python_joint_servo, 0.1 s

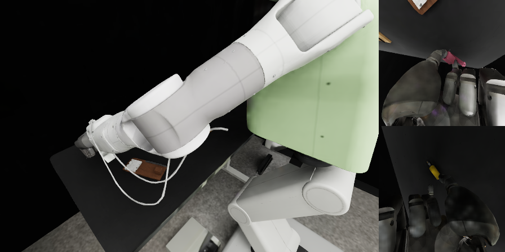R joints 24 -31 62 84 143 10 23, 488 -277 53, 43 -55 -71, -79 -62 0, 30, tips -47 -77 197, -44 -114 198, -24 -79 96, -4 -83 91, 16 -88 80. L joints 56 -54 21 59 -91 -6 -13, 544 437 80, 26 -15 -95, 78 61 11, 25, tips -43 78 196, -44 112 197, -25 76 99, -5 79 94, 14 82 85. Camera -67 610 564, 53 -62 -57, -76 -65 0
right.servo_j([0.420, -0.540, 1.086, 1.474, 2.492, 0.173, 0.396])
right.gripper.move(0.030)
right.move_thumb(-0.047, -0.077, 0.197)
right.move_index(-0.044, -0.114, 0.198)
right.move_middle(-0.024, -0.079, 0.096)
right.move_ring(-0.004, -0.083, 0.091)
right.move_little(0.016, -0.088, 0.080)
left.servo_j([0.969, -0.943, 0.372, 1.022, -1.590, -0.102, -0.220])
left.gripper.move(0.025)
left.move_thumb(-0.043, 0.078, 0.196)
left.move_index(-0.044, 0.112, 0.197)
left.move_middle(-0.025, 0.076, 0.099)
left.move_ring(-0.005, 0.079, 0.094)
left.move_little(0.014, 0.082, 0.085)

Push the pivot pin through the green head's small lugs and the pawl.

right.servo_j([0.425, -0.529, 1.088, 1.432, 2.501, 0.148, 0.374])
right.gripper.move(0.032)
right.move_thumb(-0.046, -0.077, 0.197)
right.move_index(-0.044, -0.113, 0.198)
left.gripper.move(0.000)
